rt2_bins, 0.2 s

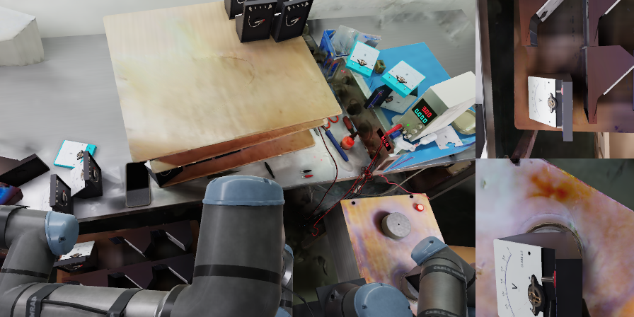R 18 -417 53, 1 -3 -100, -42 91 -3, 16. L 300 648 142, 4 0 -100, -100 0 -4, 87. Camera 53 278 1027, 43 -16 -89, -19 -98 9

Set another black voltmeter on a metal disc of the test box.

0 128 128 128 128 128 128 255 128 128 128 128 128 128 0
